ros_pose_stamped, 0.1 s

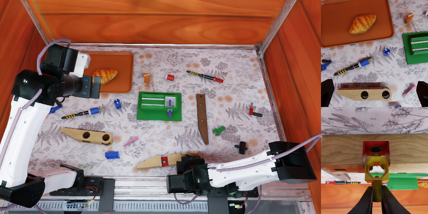R 109 -121 67, 70 9 -71, -12 99 1, 11. L 274 239 332, 58 -9 -81, -16 -99 -1, 90. Camera -146 5 957, 48 -2 -88, 0 -100 3
right_pose: {position: {x: 0.1089, y: -0.1207, z: 0.0670}, orientation: {x: -0.057, y: 0.923, z: 0.026, w: 0.380}}
right_gripper: {position: 0.0112}
left_pose: {position: {x: 0.2744, y: 0.2393, z: 0.3317}, orientation: {x: 0.949, y: -0.076, z: 0.307, w: 0.021}}
left_gripper: {position: 0.0901}

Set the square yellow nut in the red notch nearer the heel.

right_pose: {position: {x: 0.1089, y: -0.1220, z: 0.0569}, orientation: {x: -0.053, y: 0.921, z: 0.024, w: 0.384}}
right_gripper: {position: 0.0000}
left_pose: {position: {x: 0.2744, y: 0.2394, z: 0.3316}, orientation: {x: 0.949, y: -0.076, z: 0.307, w: 0.020}}
